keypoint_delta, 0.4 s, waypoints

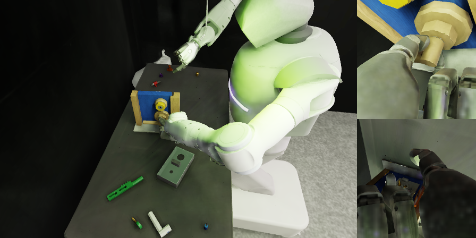R -8 610 967, -56 81 20, 65 27 71, 39, tips -53 -66 200, -51 -114 199, -29 -73 101, -9 -76 96, 11 -84 87. L -90 744 712, -32 12 94, 15 99 -7, 17, tips -42 84 193, -44 112 194, -23 80 98, -2 81 92, 15 86 84. Camera 826, 0 72 70, 100 0 0

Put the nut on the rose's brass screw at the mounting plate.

R544549607539520551561515502t500500500 L500500500498484501502516499t500499500i500499500m500500500
